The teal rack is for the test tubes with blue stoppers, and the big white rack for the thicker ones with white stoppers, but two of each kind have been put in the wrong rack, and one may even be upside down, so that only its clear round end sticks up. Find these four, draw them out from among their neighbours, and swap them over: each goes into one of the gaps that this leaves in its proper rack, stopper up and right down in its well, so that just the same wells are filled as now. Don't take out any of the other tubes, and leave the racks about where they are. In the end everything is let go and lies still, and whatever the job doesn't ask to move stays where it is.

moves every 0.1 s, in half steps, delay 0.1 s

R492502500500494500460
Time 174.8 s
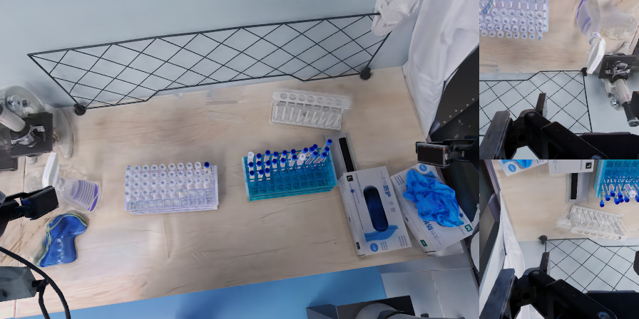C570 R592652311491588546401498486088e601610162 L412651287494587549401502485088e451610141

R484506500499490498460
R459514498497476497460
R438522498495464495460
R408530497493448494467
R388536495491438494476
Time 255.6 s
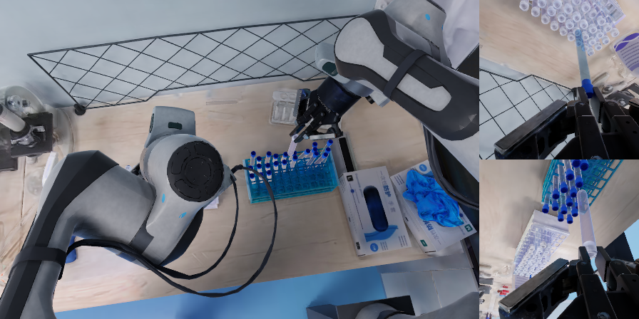C570 R530686327452582469552498414015e587586240 L454674310463587534427497431011e454590175

R330502495505502505490 L389442395497516489490
R332506502503502505490 L396444398497516489490
R334506504503504505490 L404448402497516489490
R339504506503504505490 L423456416499516489490
R348504506503504505490 L439464426501514490490
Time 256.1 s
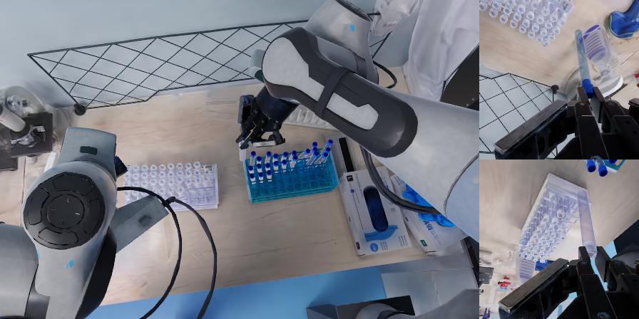C570 R500686324452582469553499415015e579588242 L431663295469589532423496436011e448599154

R374508506 L463476445503512490490
R397510508503504505490 L478484457502512492490
R433518511501504504490 L493494473503510495490
R460522512501504504490 L503498482503508497490
R476516512503504505490 L507500487503506497490
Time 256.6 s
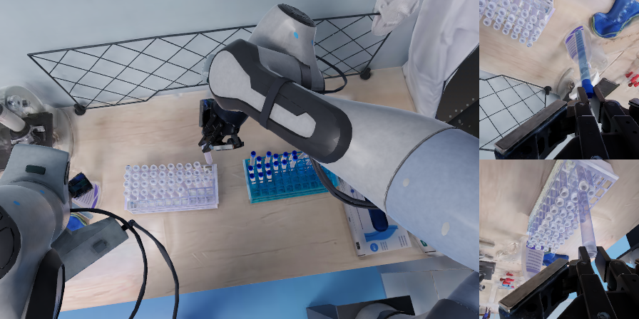C570 R482688323453583469553499415015e570591246 L423659287473591532421498439011e446605146

R480508511502504507490 L509500488503506497490
R481500509502504507490 L509500488503506497490
R481496508502504507490 L509500490503506497490
R481496508504504507490 L509500490503506497490
R483496508504504507490 L509500490503506497490
R484496506502502507490 L509500490503506497490
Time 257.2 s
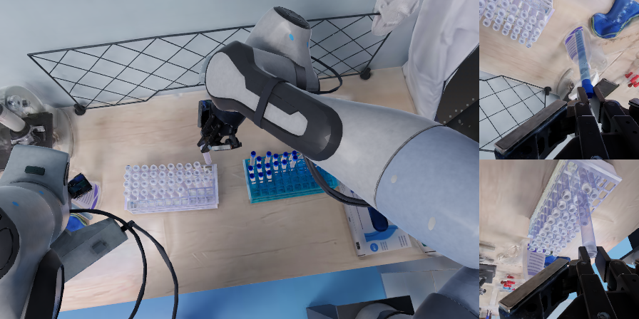C570 R481690323453583469552498415015e569592247 L423659287473591532421498439011e446605146

R484496504502502507490 L509500490503506497490
R484496504502502507490 L509500490505506497490
R484496504502502507490 L506498491505504497490
R484496504502502507490 L502498494
R484496504502502507490
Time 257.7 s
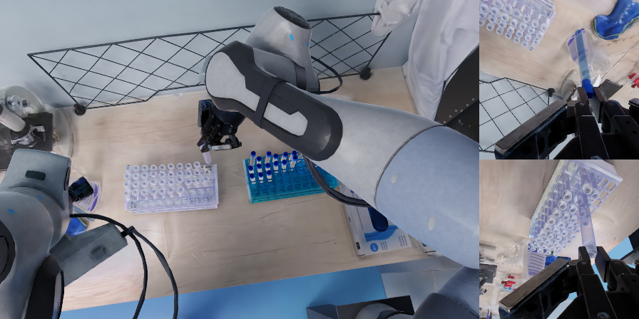C570 R481690323453583469552498415015e569592247 L424659286475591533419499441011e446606144

R486498505503502505490
R489500503
R494502500
R494502500
R496502501
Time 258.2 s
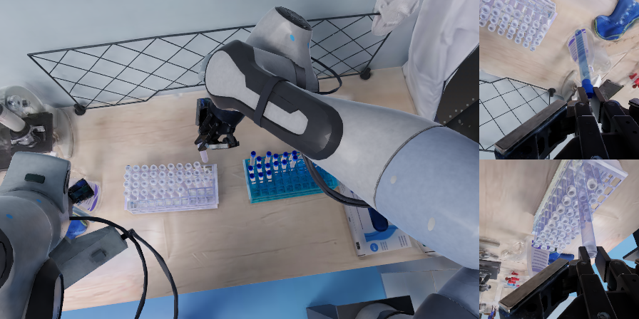C570 R479689324451582470551500414015e569592247 L424659285475591534419500441011e446607143

R496502501
R496502501
R496502501
R496502499
hold
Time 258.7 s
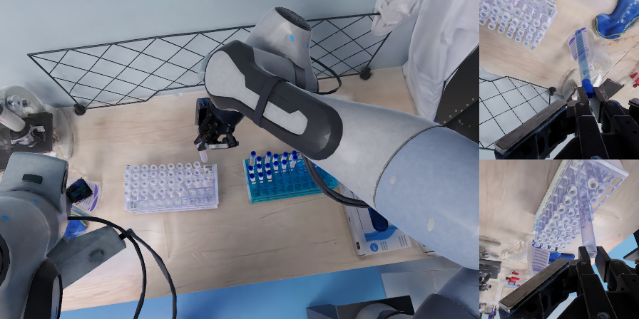C570 R479689324450582471551500414015e569592247 L423659286476591534419500441011e446607143

hold
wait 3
R504506501
R504512501502500499490
R506522500503500495490
R507530498506500493490
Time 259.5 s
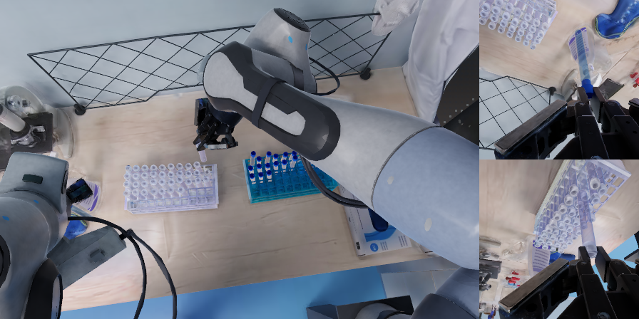C570 R478690325450582471551501414015e568592248 L424659286475591534419500441011e446608143

R507536496504500493490
R510540494503498495490
R512540493
R512540495
R510538494
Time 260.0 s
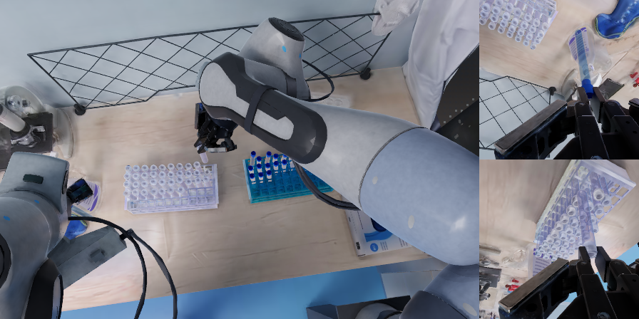C570 R478696325452584473551502414015e566593249 L424659286475591534419500441011e446608143

R506536493
R504526493
R504522493
R504518493
R504512493
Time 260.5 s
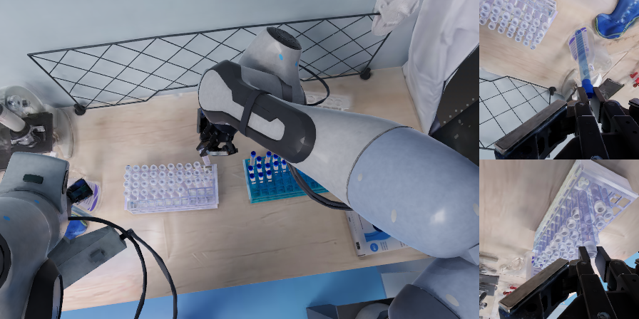C570 R479702325453584473552501414015e564594250 L424659286475591534419500441011e446608143

R504514491
R504516491
R504518491
R506518493
R506512493
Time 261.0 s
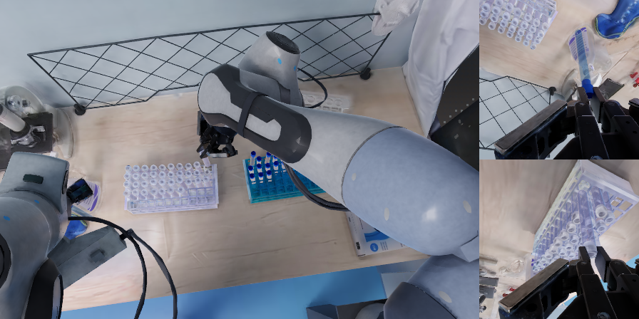C570 R479704325453584473552502414015e563595251 L424659286475591534419500441011e446608143

R506508493
R506502493
R504500493
R504500493
R504500493
R506500493
R506500493
R506500493
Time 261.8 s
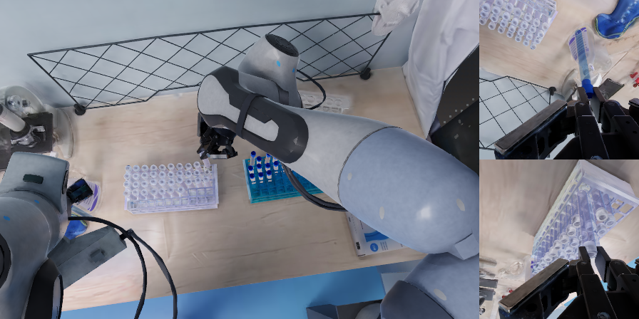C570 R479706325453584473552501414015e563595251 L424659286475591534419500441011e446608143

R505498495
R505496497
R503494497
R501492496
R501492496
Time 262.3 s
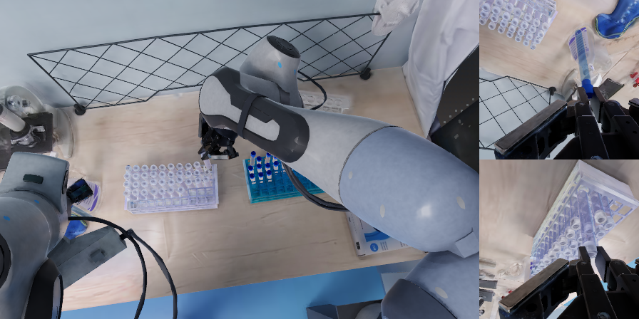C570 R479707325453584473552501414015e563595251 L424659286475591534419500441011e446608143

R501492496
R501492496
R501492496
R503494497
R503498497
R503504497
R503508497
R502512499
R501514498
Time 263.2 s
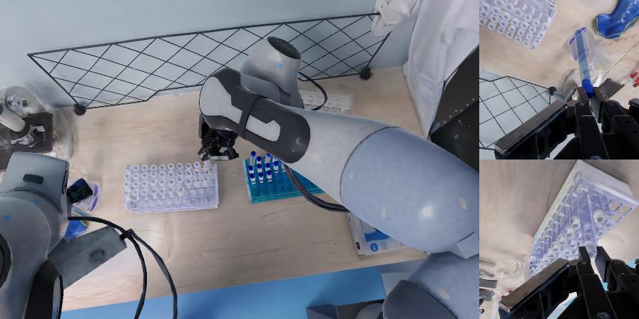C570 R479707324453584473552501414015e563595251 L424659286475591534419500441011e446608143

R500518500
R500522500
R499528502
R499532504
R498536506
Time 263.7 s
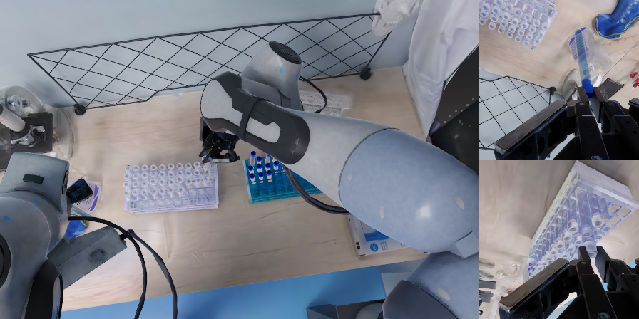C570 R480709323452584473551502414015e563595251 L424659286475591534419500441011e446608143

R498540508
R496542507
R496542507
R496532507
R496530507
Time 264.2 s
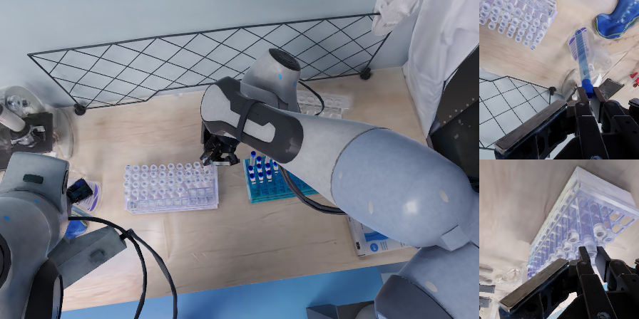C570 R480714323452584473551502414015e562596253 L424659286475591534419500441011e446608143

R496528507
R496526507
R496526507
R497526505
R497526505
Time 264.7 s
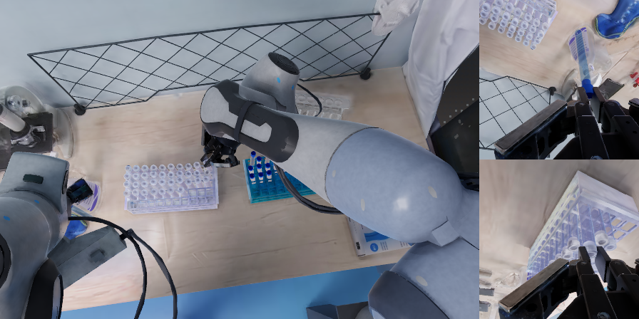C570 R480717323452584473551502414015e561597254 L424659286475591534419500441011e446608143

R497526505
R498522506
R498518506
R497514505
R496512507
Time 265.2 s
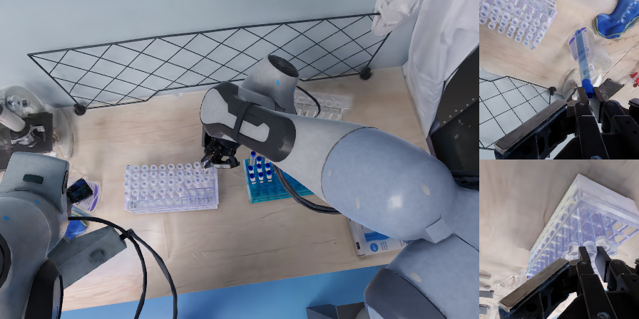C570 R480718323452584473551502414015e560598254 L424659286475591534419500441011e446608143

R496512507
R496510507
R496510507
R496510507
R496508507
R496506507
R496502507
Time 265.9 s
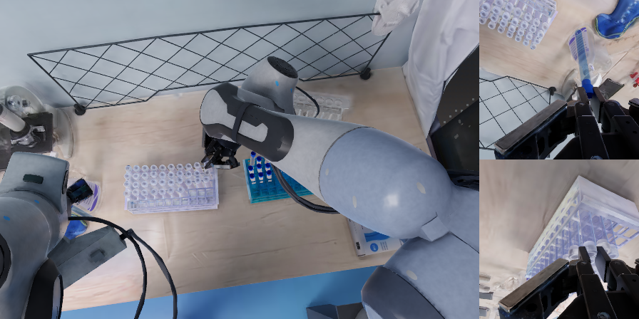C570 R480720323453584473551501414015e559598255 L424659286475591534419500441011e446608143

R497500505
R497496505
R497496503
R497496503
R498498501
R498498501
R498498501
R498498501
R498498501
R498498501
R498498501
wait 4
